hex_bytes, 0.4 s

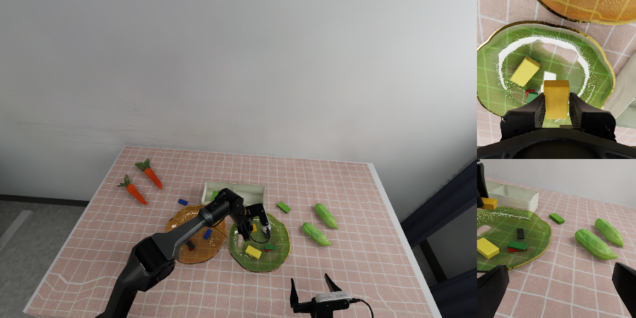R 245 770 204, -4 30 95, 98 -17 10, 100. L 56 800 390, 29 96 6, -19 0 98, 28. Camera 903, 2 73 68, 100 -3 0

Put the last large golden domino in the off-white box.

80080080080080080000087AA897C07057B64F1CFC
